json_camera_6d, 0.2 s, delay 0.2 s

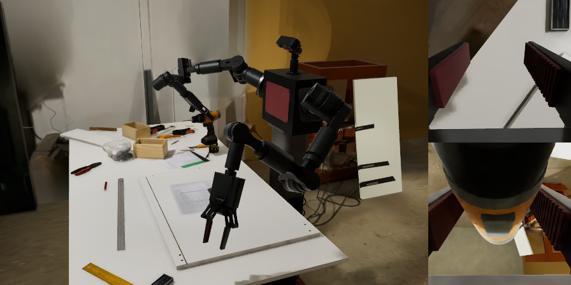R -28 -148 2183, 59 55 59, -52 -31 80, 58. L 1 315 1187, -23 97 -2, -84 -19 51, 54. Camera 851, 0 -94 -34
{"right": {"position": [-0.028, -0.148, 2.183], "rotation": [-0.625, 0.775, -0.100, -0.515, -0.313, 0.798], "gripper": 0.058}, "left": {"position": [0.001, 0.315, 1.187], "rotation": [-0.488, -0.136, -0.862, -0.842, -0.186, 0.506], "gripper": 0.054}}

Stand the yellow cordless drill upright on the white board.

{"right": {"position": [0.014, -0.112, 2.078], "rotation": [-0.683, 0.730, 0.031, -0.313, -0.331, 0.890], "gripper": 0.017}, "left": {"position": [0.001, 0.315, 1.187], "rotation": [-0.490, -0.137, -0.861, -0.841, -0.185, 0.508], "gripper": 0.056}}
